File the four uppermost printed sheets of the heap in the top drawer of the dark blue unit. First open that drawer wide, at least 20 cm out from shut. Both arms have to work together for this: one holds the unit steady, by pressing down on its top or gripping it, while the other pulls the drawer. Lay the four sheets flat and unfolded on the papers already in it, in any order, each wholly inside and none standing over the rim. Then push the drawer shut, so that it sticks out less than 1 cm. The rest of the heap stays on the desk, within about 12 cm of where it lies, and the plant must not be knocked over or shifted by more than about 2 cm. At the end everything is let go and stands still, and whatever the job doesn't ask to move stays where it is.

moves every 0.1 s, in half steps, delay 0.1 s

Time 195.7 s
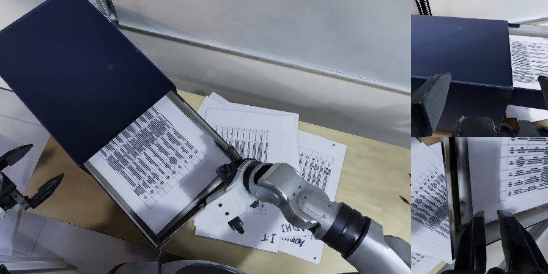C572 R508668288455585528442448563012e565628246 L428660293564526572575499434081e424664226

R510510475502498502500
R511508473504498504500
R513508469505500506500
R513510467505498506500
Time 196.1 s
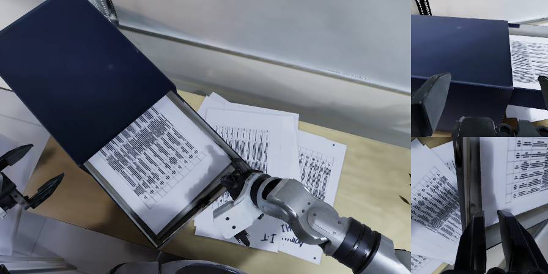C572 R510669283452582531444444561012e569629241 L428660293564526572575499434081e424664226

R513512467505498506500
R508510475
R508514477504498502494
R510516475504498504494
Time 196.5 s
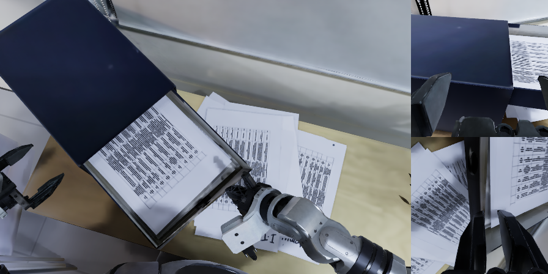C572 R512669279449579534446440559010e573632235 L428660293564526572575499434081e424664226

R512518475504500504500
R508526481506498503496
R505534485506498503500
R503534492
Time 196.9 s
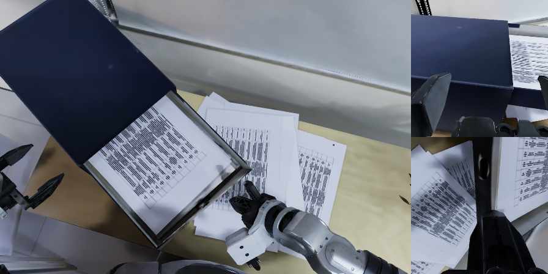C572 R513671275445575538449434556000e576636231 L428660293564526572575499434081e424664226

R501536494502500502500
R502538498502500502500
R500542502502500504500
R496542504
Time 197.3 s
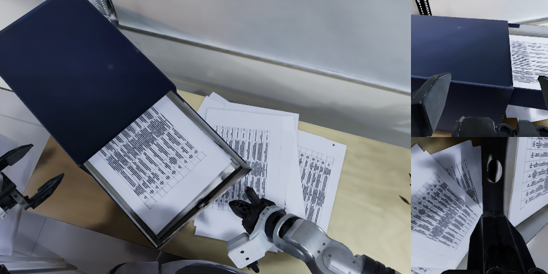C572 R513675275443572540451431553000e577638230 L428660293564526572575499434081e424664226

R496530504
R491524507500500500500
R485520515
R489518511
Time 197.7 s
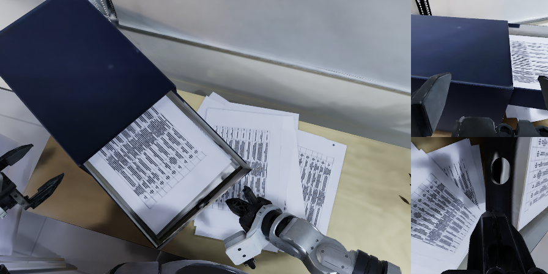C572 R511679276442570542452429552000e576637233 L428660293564526572575499434081e424664226

R489512515
R488508519
R482510522
R480506524
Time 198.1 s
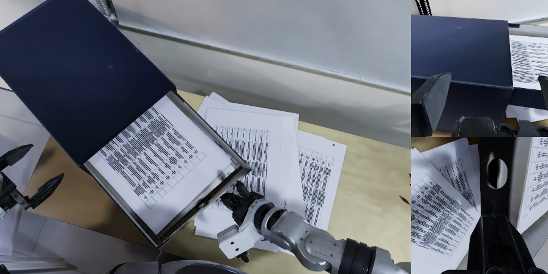C572 R509681279443570542451430551000e574635239 L428660293564526572575499434081e424664226

R480504524
R480504526
R481504528
R482502524
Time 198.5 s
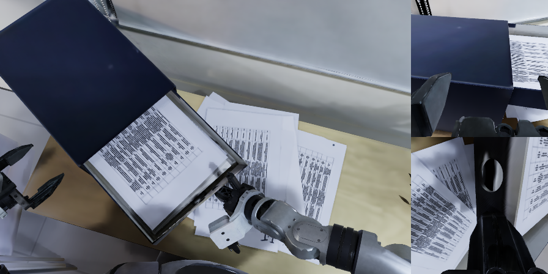C572 R505681283443571541451430552000e570632245 L428660293564526572575499434081e424664226

R482502524e476488522
R480502524
R481502528
R480504526
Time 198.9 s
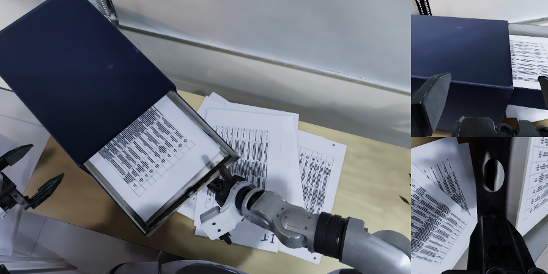C572 R501681287443571541450431552000e565631250 L428660293564526572575499434081e424664226

R478504526
R479502528
R479500528
R482500524
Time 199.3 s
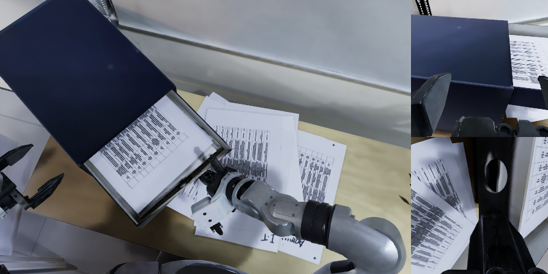C572 R497682291443572540450431552000e561630255 L428660293564526572575499434081e424664226

R482500524
R480500524
R478500526
R478500526
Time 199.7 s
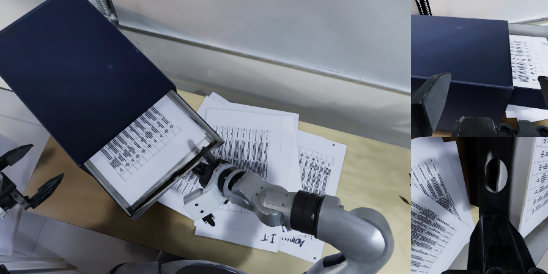C572 R493682295443572541450431552000e557631258 L428660293564526572575499434081e424664226

R479500528
R479500528
R478500526
R482500522
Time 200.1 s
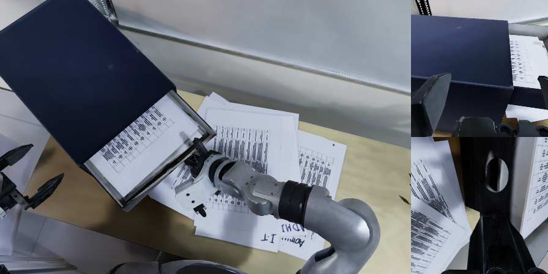C572 R489682300443572540451431553000e553632262 L428660293564526572575499434081e424664226

R480500522
R480500524
R477498528
R477498528
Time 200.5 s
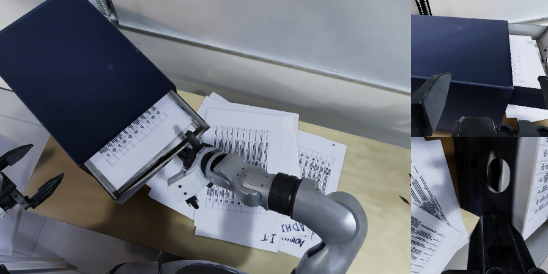C572 R486683303443572540451431554000e549633264 L428660293564526572575499434081e424664226

R477498528
R479496528
R478496526
R482496524
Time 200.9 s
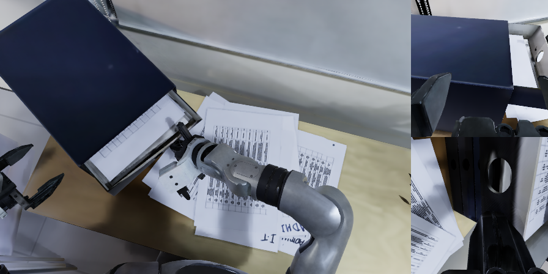C572 R481683308443572540451431554000e545635267 L428660293564526572575499434081e424664226

R480496524
R480496526
R479496528
R479496528
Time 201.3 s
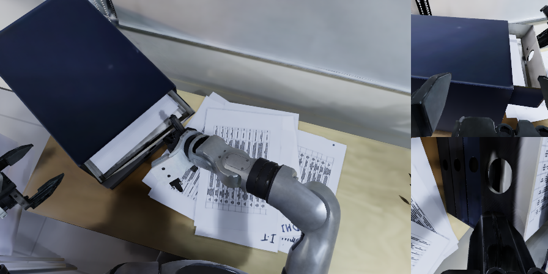C572 R478683312443572540451431554000e541637269 L428660293564526572575499434081e424664226

R479496528
R479496528
R479496528
R482496526
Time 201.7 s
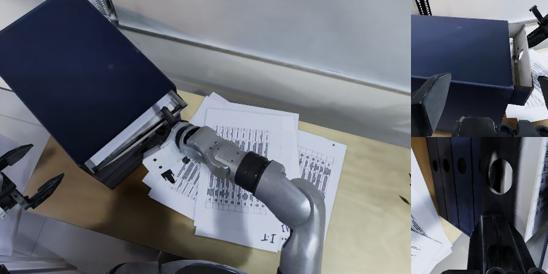C572 R474683316443572540451431554000e536640271 L428660293564526572575499434081e424664226

R486496521
R488494519
R488496519
R488496519
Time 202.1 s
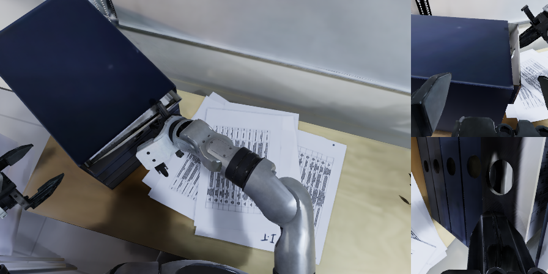C572 R470684319443572540451431553000e532643272 L428660293564526572575499434081e424664226

R493496515
R499494510
R497494508504500504500
R497494508504500504500
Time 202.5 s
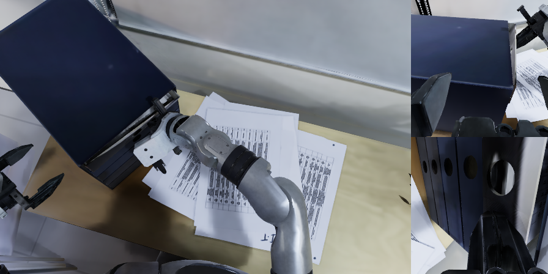C572 R469684320444573538449433554000e530644272 L428660293564526572575499434081e424664226

R504490500506500503500
R511486491506502503500
R518486482
R522488476
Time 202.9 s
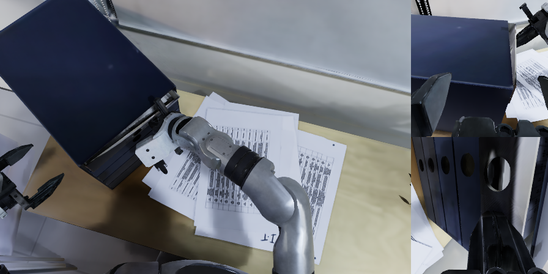C572 R471682320443571541451430553000e532643271 L428660293564526572575499434081e424664226

R519492472
R519490472
R516492476
R512486481500498500540
